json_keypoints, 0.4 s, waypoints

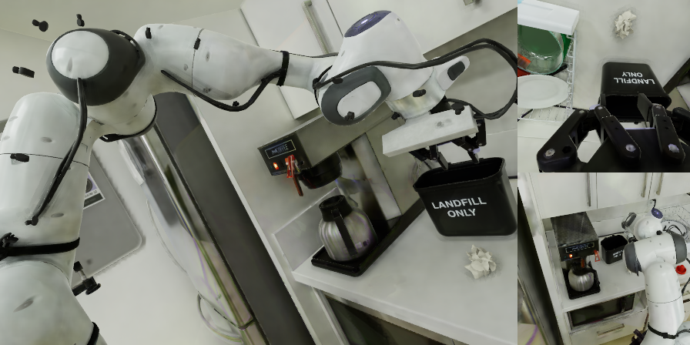R 603 -453 247, 44 -7 -90, 14 99 -1, 49. Camera -43 -522 472, 75 65 -11, 54 -71 -45
{"arm": {"points": [551.1, -444.1, 354.7, 598.6, -487.4, 247.6, 608.3, -418.8, 246.6]}}

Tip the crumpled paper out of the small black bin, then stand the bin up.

{"arm": {"points": [527.1, -430.9, 361.8, 570.4, -471.8, 252.1, 580.8, -403.8, 252.5]}}
